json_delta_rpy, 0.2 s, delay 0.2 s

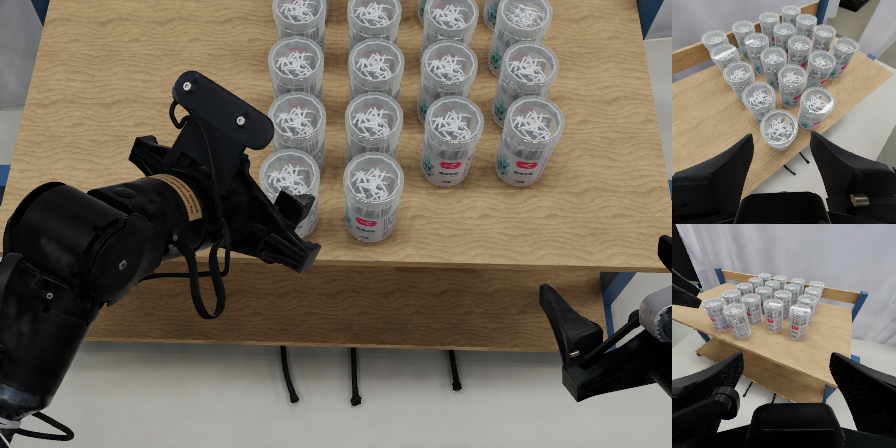R 248 -203 403, 85 31 -42, 34 -94 0, 98. L 346 59 394, 55 -44 -71, -62 -78 1, 60. Camera 5 20 989, 45 -2 -89, -5 -100 0

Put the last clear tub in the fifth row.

{"left": {"position": {"x": 0.0, "y": -0.4, "z": 0.0}, "grip": 0.61}}
